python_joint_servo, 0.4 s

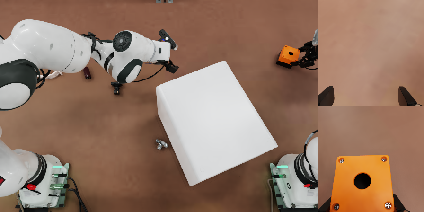R joints -7 25 -15 -126 63 133 -136, 535 -625 44, 24 52 -82, 90 -43 0, 76. L joints -38 26 -12 -122 -1 182 11, 462 -18 142, 32 -48 -82, -84 -55 0, 89. Camera -112 18 1019, 38 2 -93, 0 -100 -2
right.servo_j([-0.114, 0.435, -0.265, -2.202, 1.094, 2.329, -2.372])
right.gripper.move(0.076)
left.servo_j([-0.668, 0.457, -0.216, -2.133, -0.014, 3.174, 0.186])
left.gripper.move(0.089)

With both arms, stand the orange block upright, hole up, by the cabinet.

right.servo_j([-0.059, 0.375, -0.257, -2.237, 1.041, 2.340, -2.334])
right.gripper.move(0.036)
left.servo_j([-0.668, 0.457, -0.216, -2.132, -0.014, 3.173, 0.186])
